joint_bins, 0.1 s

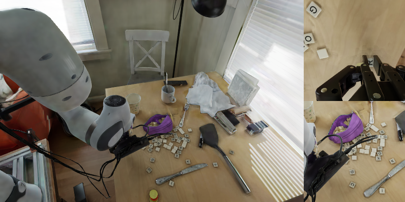R joints -19 23 15 -149 -36 169 -60, 407 24 30, -1 1 -100, -100 -1 1, 17. Camera 325 -344 723, 37 61 -70, 86 -51 1

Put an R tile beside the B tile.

129 129 127 128 127 129 129 0
